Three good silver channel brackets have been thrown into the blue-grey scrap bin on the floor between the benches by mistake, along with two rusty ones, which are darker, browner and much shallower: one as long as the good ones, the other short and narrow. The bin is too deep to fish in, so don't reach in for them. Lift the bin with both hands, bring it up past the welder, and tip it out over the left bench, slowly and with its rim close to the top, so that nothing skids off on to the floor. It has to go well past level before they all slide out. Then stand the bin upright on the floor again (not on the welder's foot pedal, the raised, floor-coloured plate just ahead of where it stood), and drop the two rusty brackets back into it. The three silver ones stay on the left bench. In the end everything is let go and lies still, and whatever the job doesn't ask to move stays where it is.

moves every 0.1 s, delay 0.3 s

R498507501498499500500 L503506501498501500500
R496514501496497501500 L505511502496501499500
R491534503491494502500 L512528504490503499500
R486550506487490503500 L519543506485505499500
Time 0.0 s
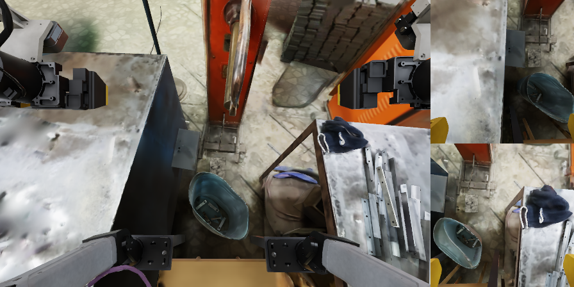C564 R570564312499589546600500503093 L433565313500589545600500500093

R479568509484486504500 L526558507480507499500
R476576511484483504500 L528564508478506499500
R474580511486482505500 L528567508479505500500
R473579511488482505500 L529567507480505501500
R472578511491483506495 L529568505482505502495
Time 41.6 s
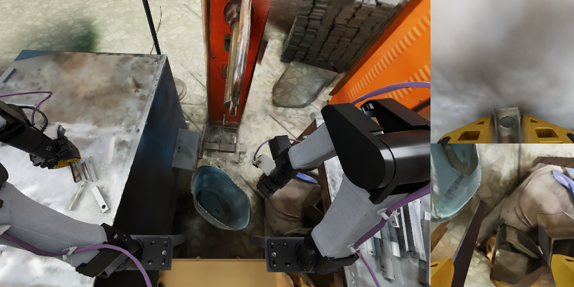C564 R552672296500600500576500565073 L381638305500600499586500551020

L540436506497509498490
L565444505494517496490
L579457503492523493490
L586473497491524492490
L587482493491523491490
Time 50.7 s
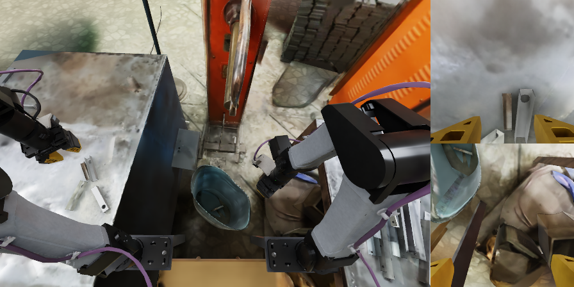C564 R552672297500600500576500565073 L387624307500600499582500557039

hold
L499506501
L497511503
L496519504499500499492
L495527504499501499492
L496533502498501498494
L498537501497501498500
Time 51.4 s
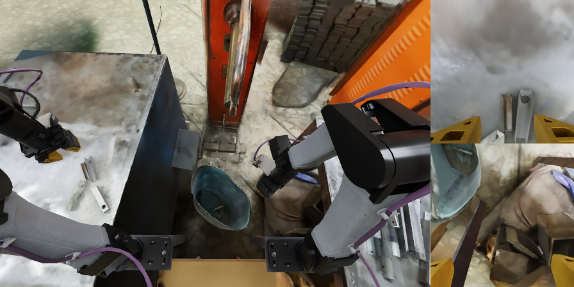C564 R552672297500600500576500565073 L387624307499600500582501557036

L499533501498501498500
L499529501
L499523501
L499521501
L500517499
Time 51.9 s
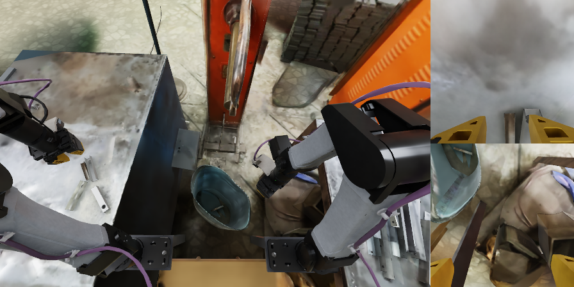C564 R552672297500600500576500565073 L386632308499600500582501557030

L502514497498501498500
L505512493498501498500
L507510490
L508507488
L507503488
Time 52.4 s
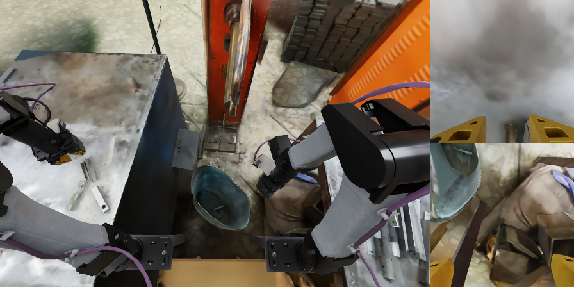C564 R552672297500600500576500565073 L386634308498600501582501557030

L506499489
L505498490
L504499493
L503500495
L501501499
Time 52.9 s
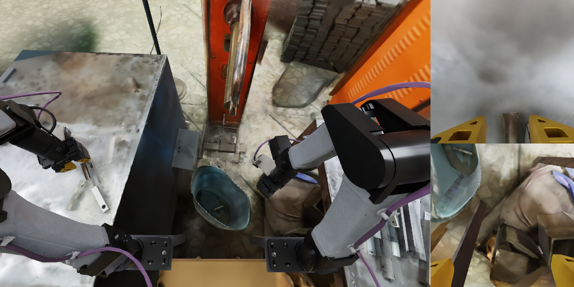C564 R552672297500600500576500565073 L390636302500600499582501557030

L499501501
L498503502
L498505503
L498507502
L499509501
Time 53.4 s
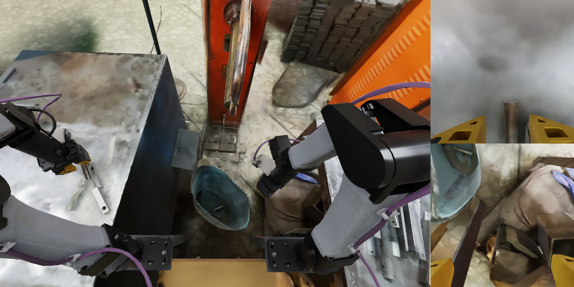C564 R552672297500600500576500565073 L390636301500600499582501557030

L500509500
L501508499
L501507499
L501507499
L501507499
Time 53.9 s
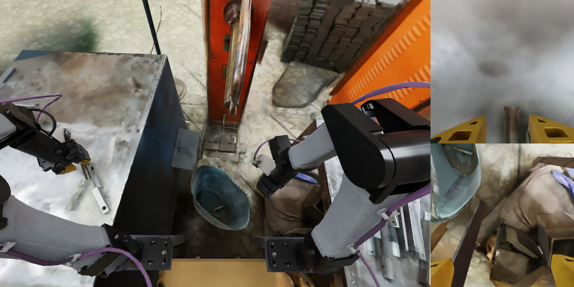C564 R552672297500600500576500565073 L390636302499600501582501557030

L501507499
L501507499
L502507499498500498500
L502506499
L501504499
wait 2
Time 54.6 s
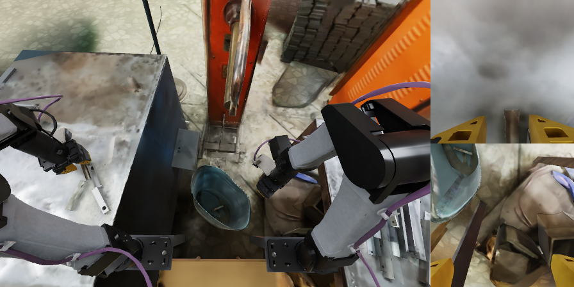C564 R552672297500600500576500565073 L390637302499600500582501557030

hold
L500499500
L500498500
L500498500499500500470
L500498500499500500470
L500499500499500500488
L500498500499500500488
L500498500499500500488
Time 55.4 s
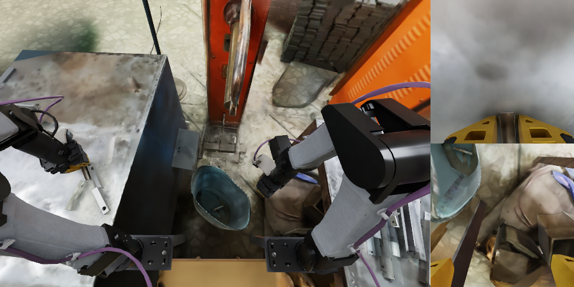C564 R552672297500600500576500565073 L390638302500600500582500557013

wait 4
L500496500
L500493500
L500485501
L500477501
L500468501
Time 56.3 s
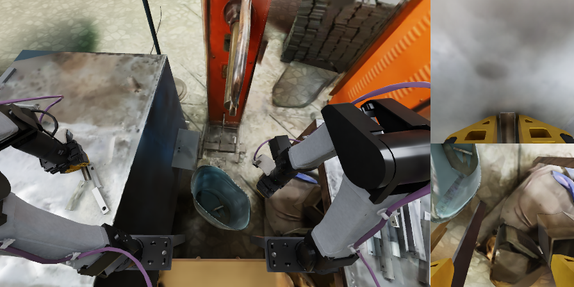C564 R552672297500600500576500565073 L390637302500600499582500557013

L500461501
L501459500
L501460500502500502490
L502470499
L503479498
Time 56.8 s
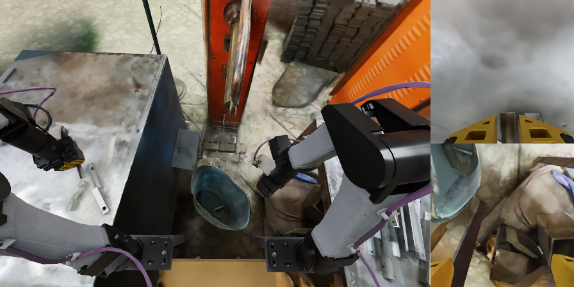C564 R552672297500600500576500565073 L390630302502600497582500557013

L503486498
L501487500503500502490
L500487501503500502490
L500487502504500503490
L499488501503500503490
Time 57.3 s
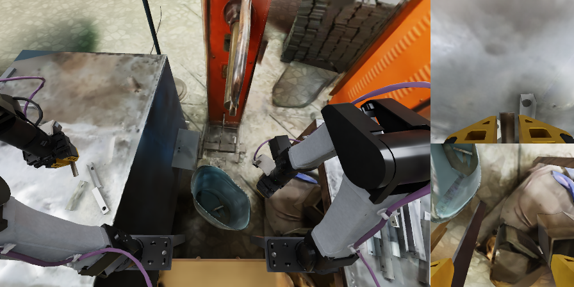C564 R552672297500600500576500565073 L390626302503600496582500557013

L499492501502500502490
L500498500
hold
L500502500
L500502500
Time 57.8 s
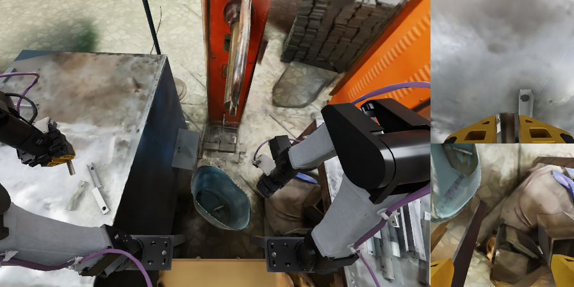C564 R552672297500600500576500565073 L390622302500600499582500557013

L500502500
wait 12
L505501501499502499490
L511500502499504499490
L527497505497509498490
L542495507496513497490
L564492507494520495490
L577490504493524494490
L588493500493527493490
L592496497493528493490
L591509492492528492490
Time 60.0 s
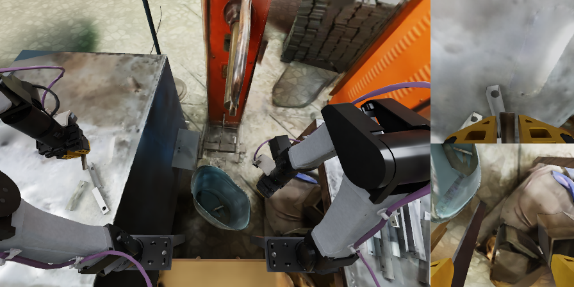C564 R552672297500600500576500565073 L406622308503600494592500538013

L589520490491527492490
L582535487490525493490
L576548488490523494490
L569563488491521495490
L564568490494520495490
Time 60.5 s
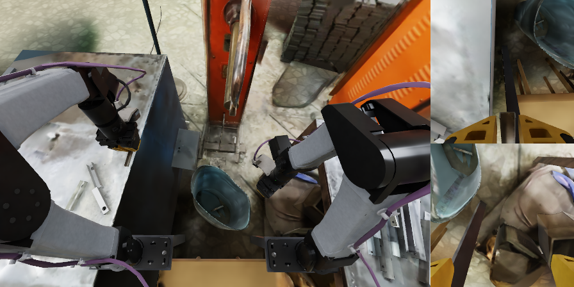C564 R552672297500600500576500565073 L442625310504598483600495494013

L560571491498519495490
L558573492500518495490
L555576490503517495490
L553578489504517495490
L551578487506517495490
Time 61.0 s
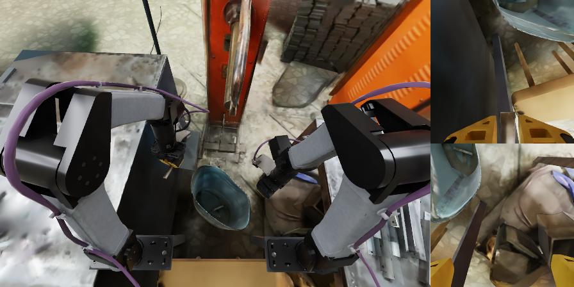C564 R552672297500600500576500565073 L468651306498595470592490463013

L550579487508517494490
L550579487510516493490
L551578489512516492490
L552577492515516491490
L553575495517516490490
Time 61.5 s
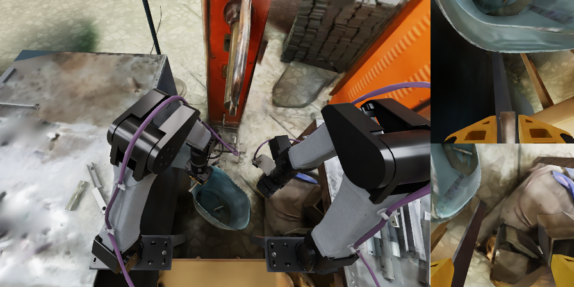C564 R552672297500600500576500565073 L486683298491596474578490439013

L547565496518514491490
L540556498517512491490
L530538502514507492490
L523526505511504493490
L514513507508501495527
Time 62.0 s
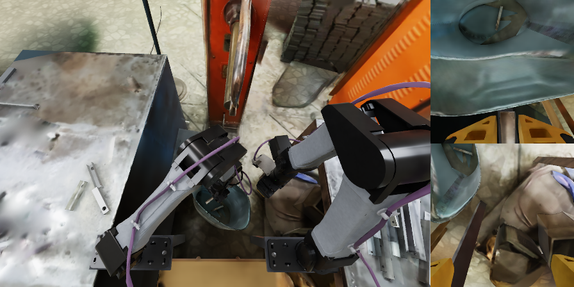C564 R552672297500600500576500565073 L503712290494599489560495421013

L509507506506500497527
L504504503504499498521
L502504500
L500504499
L499504498
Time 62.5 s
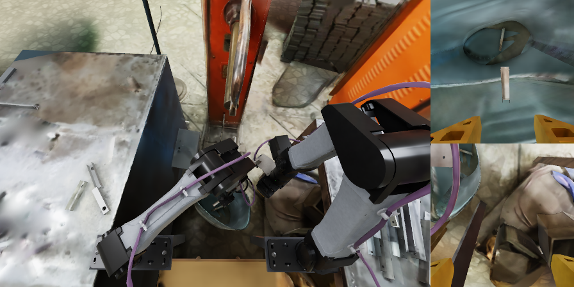C564 R552672297500600500576500565073 L508717292499600497557499418039

L499503498
L498502497
L497501498
L497501498
L496500498
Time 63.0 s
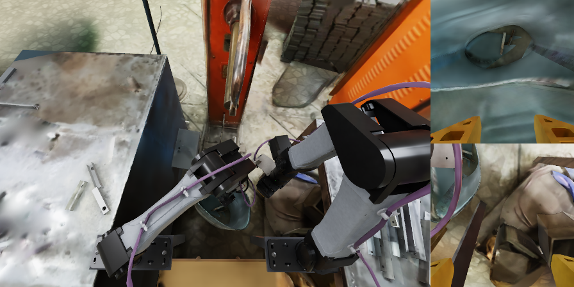C564 R552672297500600500576500565073 L509718292500600499558500418039

L496500498
L497500498
hold
hold
hold
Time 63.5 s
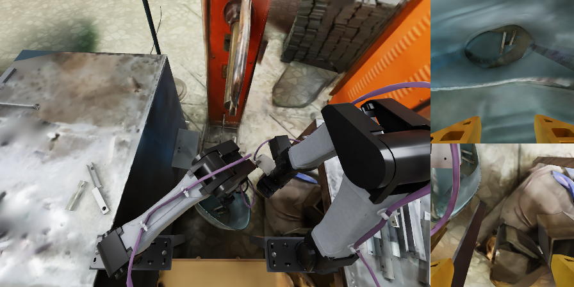C564 R552672297500600500576500565073 L509718292499600499558500418039

L495497501500499499500
L489494501500497498500
L475483502501493495510
L468471508503488492511
L469451519506484490516
L478438529508483489510
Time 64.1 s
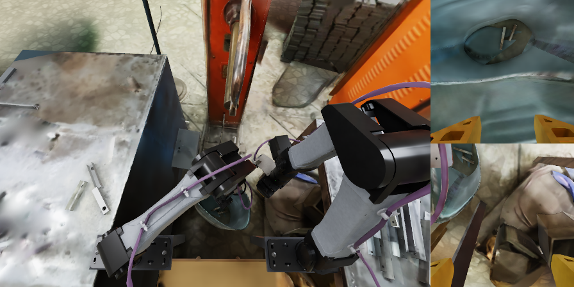C564 R552672297500600500576500565073 L502719288497600498559500419043

L488432536508484491513
L491430540507484494509
L490438534504486497510
L483445521499488501506
L482462508496491503505
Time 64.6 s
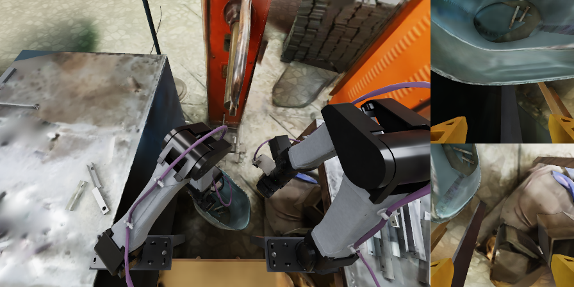C564 R552672297500600500576500565073 L485699291501600501575500434067

L483472500494494504500
L488483497495496503500
L492487498497498502500
L496489501
L498489504
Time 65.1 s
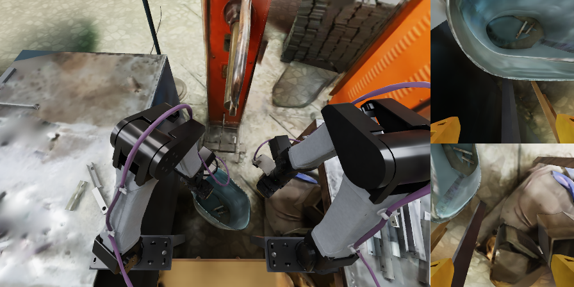C564 R552672297500600500576500565073 L480686296500600500582500442074

L500489506
L500489507
L501490507
L500494504
hold
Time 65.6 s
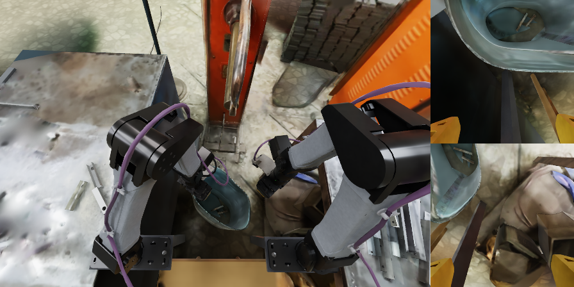C564 R552672297500600500576500565073 L479684296499600499582500443074

hold
hold
hold
hold
hold
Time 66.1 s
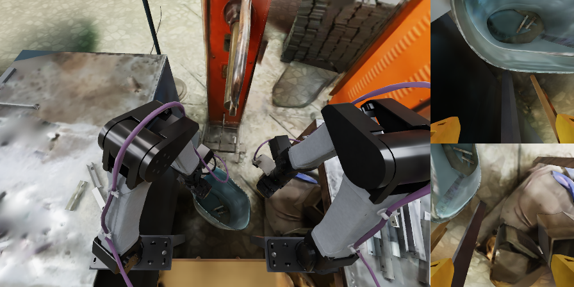C564 R552672297500600500576500565073 L479683296499600498583500444074

hold
hold
hold
hold
hold
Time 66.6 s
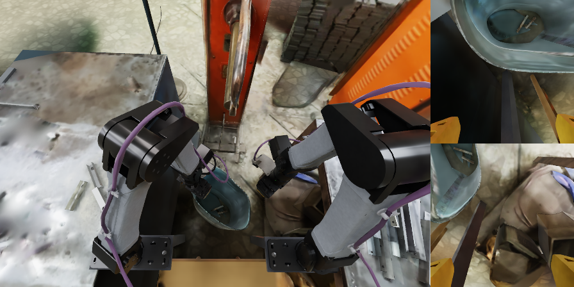C564 R552672297500600500576500565073 L479683296499600498583500444074

hold
hold
hold
hold
hold
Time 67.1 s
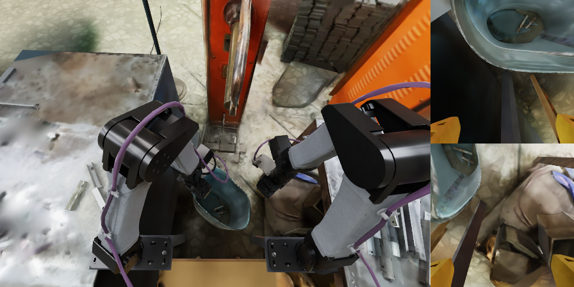C564 R552672297500600500576500565073 L479683296499600498583500444074

hold
hold
hold
hold
hold
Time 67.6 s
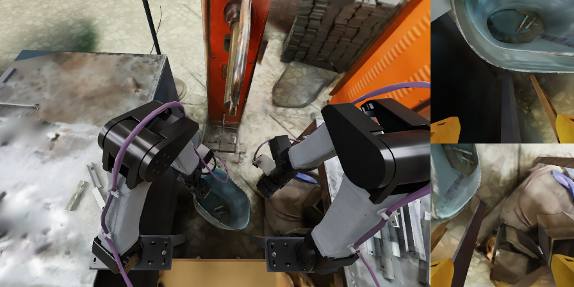C564 R552672297500600500576500565073 L479683296499600498583500444074

done
